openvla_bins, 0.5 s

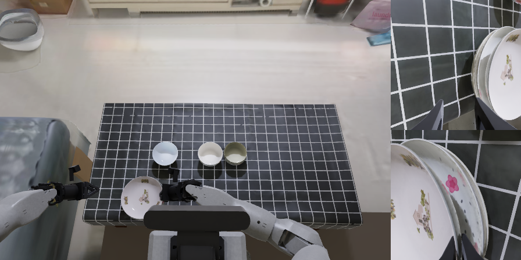R -145 279 1249, -61 24 75, 79 19 58, 6. L -423 252 1207, 60 9 79, 79 -20 -58, 29. Camera 1307, -2 -45 -89

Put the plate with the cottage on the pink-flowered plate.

128 129 131 128 128 129 0 128 128 128 128 128 128 84
